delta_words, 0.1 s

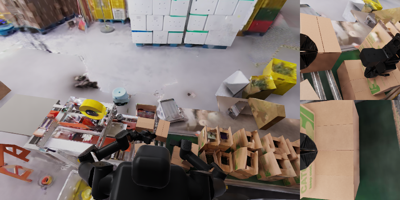R 316 1302 409, 8 100 -3, 31 0 95, 0. L 49 1123 495, 74 62 27, -23 61 -76, 0. Camera 1472, 1 78 63, 100 -1 0

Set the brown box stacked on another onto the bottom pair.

R right 6 down 1 near 2 tipright 1 L right 0 tipaway 0
